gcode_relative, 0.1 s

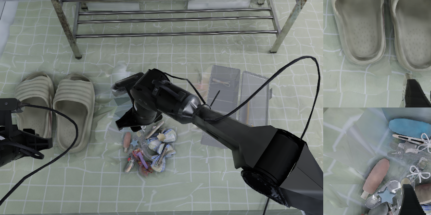R 315 97 65, 9 11 -99, 46 -88 -5, 31. L 237 336 168, 51 0 -86, 2 -100 1, 20. Camera 9 49 761, 45 0 -89, -1 -100 0

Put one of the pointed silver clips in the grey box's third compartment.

T1 G91 G1 X2.3 Y-0.6 Z-0.7 A-0.5 B-0.5 C4.2 S30.1
T2 G91 G1 X0.0 Y0.0 Z0.0 A0.0 B0.0 C0.0 S19.4
